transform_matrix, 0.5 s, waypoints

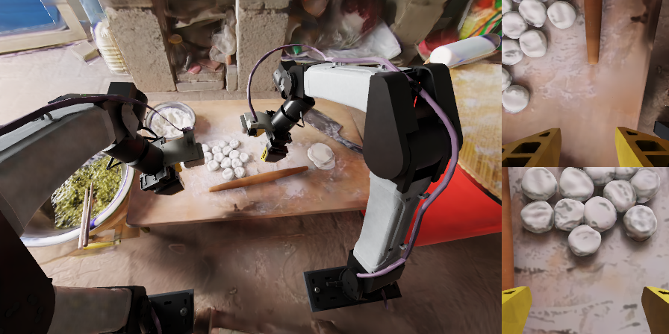R 372 -74 52, -5 47 -88, 99 10 -1, 77. L 269 141 99, 4 -39 -92, -99 -16 3, 38. Camera 3 40 587, 49 -12 -86, -14 -99 6
right matrix: -0.086 0.995 -0.053 0.372 0.877 0.101 0.470 -0.074 0.472 -0.006 -0.881 0.052; gripper: 0.077
left matrix: 0.154 -0.987 0.038 0.269 -0.908 -0.156 -0.390 0.141 0.391 0.025 -0.920 0.099; gripper: 0.038

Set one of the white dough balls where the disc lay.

right matrix: -0.082 0.995 -0.054 0.371 0.867 0.098 0.488 -0.059 0.491 -0.007 -0.871 0.048; gripper: 0.078
left matrix: 0.135 -0.990 0.045 0.266 -0.903 -0.142 -0.405 0.152 0.407 0.014 -0.913 0.116; gripper: 0.039
